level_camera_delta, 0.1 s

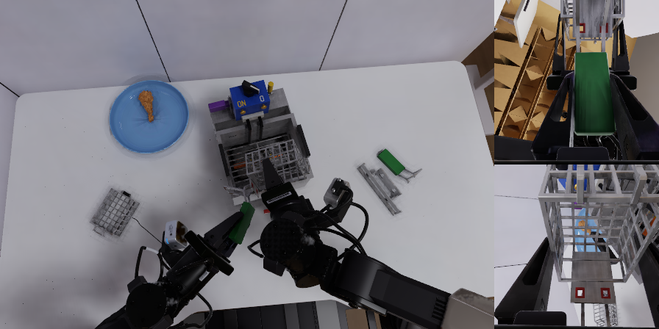R 46 596 152, -24 40 88, 38 88 -30, 62. L -10 594 66, 69 -4 72, -37 -88 31, 28. Camera 837, 0 96 27, 100 0 0

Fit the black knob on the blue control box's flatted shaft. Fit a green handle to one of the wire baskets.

R500500500500500500459 L500500500500500500472
